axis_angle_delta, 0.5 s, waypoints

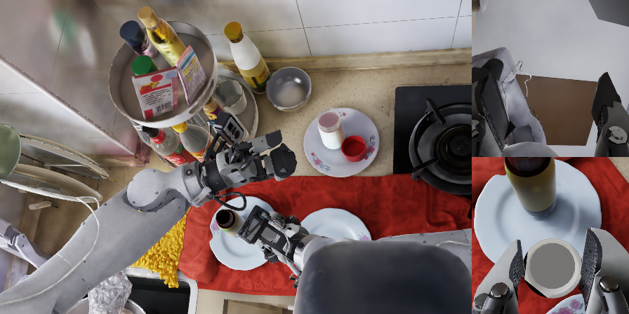R 302 240 121, 37 74 -56, 88 -47 -3, 43. L 400 159 358, 36 -93 8, 18 15 97, 60. Camera 117 -10 1131, 31 30 -90, 10 -96 -28

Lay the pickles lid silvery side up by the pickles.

right position: -0.9 3.6 -5.3; rotation: -0.96 0.29 -0.01 10.5; gripper: 0.0
left position: 0.0 0.0 0.0; rotation: 0.59 -0.63 -0.50 0.1
